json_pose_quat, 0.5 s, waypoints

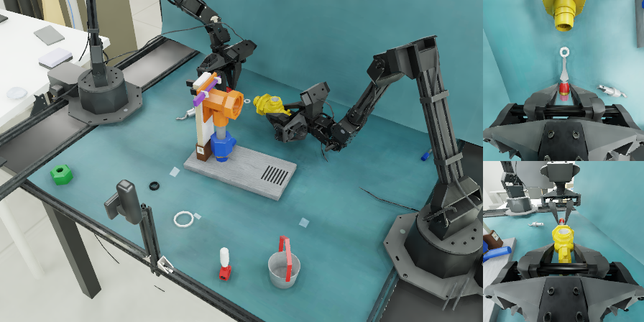R 192 24 51, 21 97 -11, 98 -22 -1, 40. L 224 204 31, -5 -28 -96, -98 18 0, 24. Camera -682 -439 796, 61 40 -69, 55 -84 0
{"right": {"position": [0.192, 0.024, 0.051], "rotation": [0.421, -0.582, -0.463, -0.519], "gripper": 0.040}, "left": {"position": [0.224, 0.204, 0.031], "rotation": [0.112, 0.635, -0.759, 0.093], "gripper": 0.024}}

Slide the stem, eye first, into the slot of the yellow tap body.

{"right": {"position": [0.190, 0.023, 0.031], "rotation": [0.421, -0.583, -0.466, -0.516], "gripper": 0.000}, "left": {"rotation": [0.113, 0.635, -0.759, 0.092], "gripper": 0.000}}
